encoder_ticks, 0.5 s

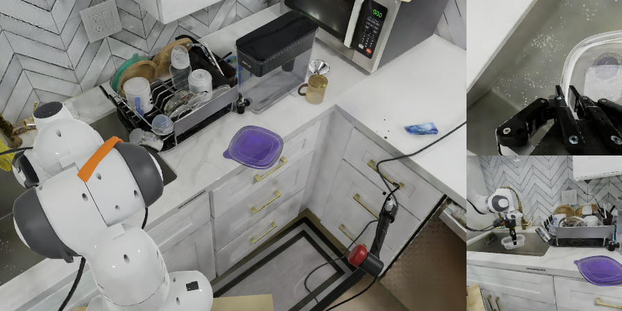R joints 12 -2 18 -138 -1 136 44, 420 239 21, -1 -2 -100, 23 97 -2, 15. Camera -263 -153 1026, 62 -4 -78, -6 -100 0
2187,2026,2249,477,2037,3598,2545,15

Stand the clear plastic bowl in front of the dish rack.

2156,1886,2154,437,2077,3512,2254,0
